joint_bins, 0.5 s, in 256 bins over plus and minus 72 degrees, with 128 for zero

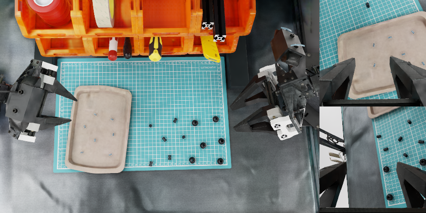R joints 16 -42 59 1 16 41, -86 -180 212, -24 80 -55, 81 -14 -57, 56. L joints -12 -31 57 7 20 5, -57 162 161, -12 -70 -70, -94 32 -16, 37. Camera -176 -5 800, 18 -4 -98, -3 -100 3

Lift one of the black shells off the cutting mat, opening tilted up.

132 147 116 126 144 162 255 130 158 110 123 153 142 123
